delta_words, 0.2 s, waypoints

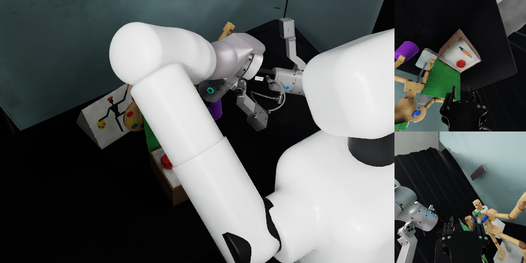R 53 819 839, -98 -21 1, -9 47 88, 60. L -34 909 735, -47 88 4, -18 -5 -98, 43. Camera 1118, 1 79 62, 100 -1 0

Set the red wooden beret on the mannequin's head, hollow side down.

R tipaway 0 open 1 L left 8 down 52 near 16 tipnear 2 ccw 2 open 1
